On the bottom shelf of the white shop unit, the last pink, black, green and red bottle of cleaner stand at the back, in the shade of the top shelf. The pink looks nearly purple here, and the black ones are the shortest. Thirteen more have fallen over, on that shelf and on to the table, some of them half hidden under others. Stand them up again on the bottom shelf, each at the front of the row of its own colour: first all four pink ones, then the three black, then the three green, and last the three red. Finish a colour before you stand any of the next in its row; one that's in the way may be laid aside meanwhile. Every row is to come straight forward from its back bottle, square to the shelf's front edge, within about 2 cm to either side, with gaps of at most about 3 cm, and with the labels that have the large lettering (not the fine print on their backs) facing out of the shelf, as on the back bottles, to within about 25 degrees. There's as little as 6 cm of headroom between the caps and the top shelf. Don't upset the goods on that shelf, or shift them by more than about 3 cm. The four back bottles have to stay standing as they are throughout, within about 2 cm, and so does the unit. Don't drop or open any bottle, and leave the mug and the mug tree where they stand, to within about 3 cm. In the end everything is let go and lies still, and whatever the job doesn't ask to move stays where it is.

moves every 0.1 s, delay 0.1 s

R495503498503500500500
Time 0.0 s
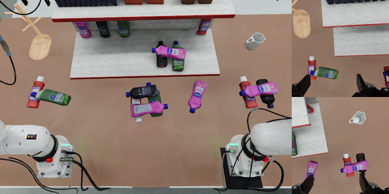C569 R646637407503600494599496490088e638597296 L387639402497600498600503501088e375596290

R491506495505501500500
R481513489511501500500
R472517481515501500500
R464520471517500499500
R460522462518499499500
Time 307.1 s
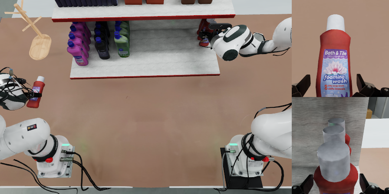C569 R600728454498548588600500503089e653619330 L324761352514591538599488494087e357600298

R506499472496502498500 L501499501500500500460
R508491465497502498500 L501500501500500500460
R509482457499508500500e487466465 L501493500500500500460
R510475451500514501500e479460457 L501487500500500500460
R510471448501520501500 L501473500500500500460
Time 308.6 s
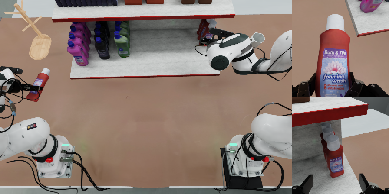C569 R596707417524557579596498472089e627596290 L342737355536588532592471474063e370593270

R498459457495493487500 L545469499499510489490
R496458459495491487500 L545469499500510490490
R494458461495489487500 L545469500500510490490
R491459463494487487500 L546469501500510491490
R488461464494485487500 L547468501500510491490
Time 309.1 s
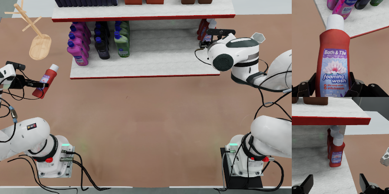C569 R591695404523561576597481486089e618596268 L358728356551581529584461461063e374594263

R485463465493483487500 L547468503501510491490
R482465466492482487500 L548468504501509491490
R480467469492481486500 L548468505502508491490
R479468470491481486500 L549467507503508490490
R477471472491480485500 L550467509503507490490
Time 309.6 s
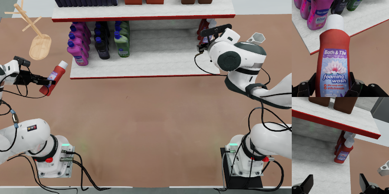C569 R582684395516564575594466509089e624596255 L372720357560576524575457450063e376594257

R475472475490480485500 L550467509504508490490
R473473479490479485500 L550467510505508490490
R470474482489479486500 L549467510505508491490
R468476486489479486500 L549468510506508491490
R466478488489478486500 L549468510507508491490
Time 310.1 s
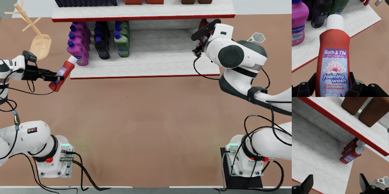C569 R571675388509569572579451537089e634596252 L388712360569569523566453441063e376595253

R463482491488478486500 L550468511507509491490
R460486493487478486500 L550469511507509492490
R456491498486477485500 L550469511507508492490
R453494501485477485500 L550470512508508492490
R450496504485477486500 L550471512508508492490
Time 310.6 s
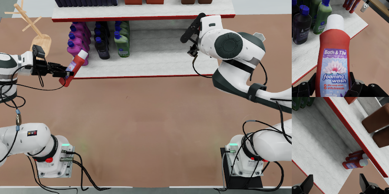C569 R557665384504574567552441562089e636595257 L406704364577560522555455430063e375596251

R449498506485477486500 L550472512508508493490
R448499508485478486500 L550473514508508493490
R447500509485478486500 L550475515509507494490
R447501511486479487500 L549478518509507494490
R446502512486479488500 L549481520509506495490
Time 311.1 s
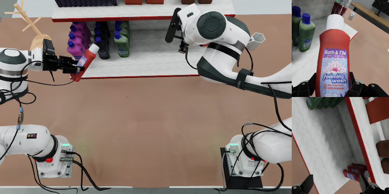C569 R542662385502580560526441577089e631594269 L421696367582553522546460421063e375596251

R446505513487480488500 L548485522508506496490
R446506514487481488500 L549488525508506496490
R445509515487483489500 L549492528508507496490
R445510516487483490500 L550494530508507496490
R446512518488484491500 L550498532508506497490
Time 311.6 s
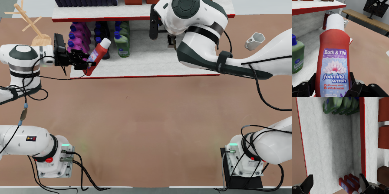C569 R523661391501585553497447585089e620597286 L438690372586545523538471412063e375595256

R447514520489485491500 L550500534508506497490
R450518522490487492500 L550502535509506497490
R452520524491488492500 L550504536509506497490
R457527526493489493500 L548507538509506498490
R462533527494490494500 L548510540509505498490
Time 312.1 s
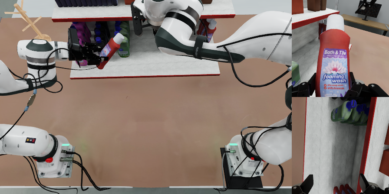C569 R509664398502589546483455587089e609603301 L452689380589541522532482407063e376594268

R473540526495492495500 L546513542509505498490
R483545523495494496500 L546516543510505498490
R490534515496496496500 L544519543510505499490
R492521508497496498500 L543521544510505499490
R494509504498496499500 L543522544510505499490
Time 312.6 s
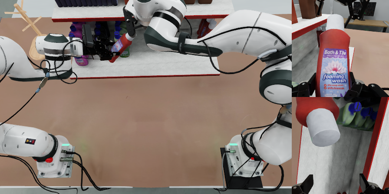C569 R502676406503590543477459588089e601612311 L466692391590537522525496403063e380595285

R495503501498496499500 L543522545511505499490
R496502500498496499500 L543521545511505500490
R496504499498496498500 L544520544511505500490
R497506498498497499500 L535516534507503500490
R497506498 L535512530507502500490
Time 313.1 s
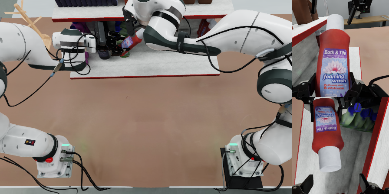C569 R502677407503590543474459587089e600613312 L479698404592534521518513402063e384601302

R497505498 L533510527507502500490
R498503498 L532507525507502500490
R499501498 L526506520504502500490
L524506518503501500490
R500499498 L522506516503501500490
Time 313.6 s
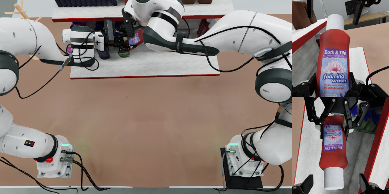C569 R501678407502590542473460587089e600614313 L486699409592533521515521403063e386604309

R500499498 L521505514503501500490
R501500498 L520505513503501500490
R501500498 L519505513
L518506513502501500490
L518506513
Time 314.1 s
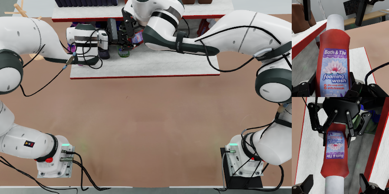C569 R501678407502591542474460588089e599614313 L490698411592533522513526404063e388606312

L518507512502501500490
L515508511
L512508509
L510508508
L509508508
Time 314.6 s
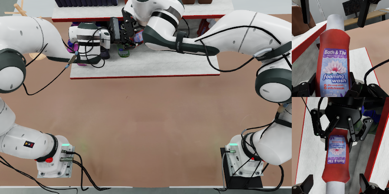C569 R501678406502591542474460588089e599614313 L493698413592532521512529405063e389607313

L508508507
L508508507
L508508506
L506506505
L503504504
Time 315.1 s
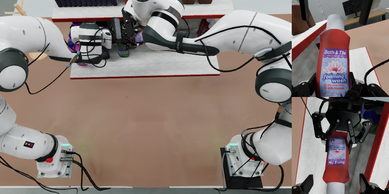C569 R501678406502591542474460588089e599614313 L495699414592532521512528405063e390608315

L500500502
L498498501
L497497499
L498497498
L498498497
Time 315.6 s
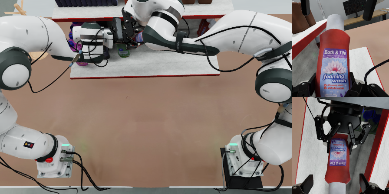C569 R501678406502591542474460588089e599614313 L496700416592532522512528405063e391610316

L499497497
L499497497
L498497497
L498497497
L498498497
L498498497
L498499497
L498500496
L499501496
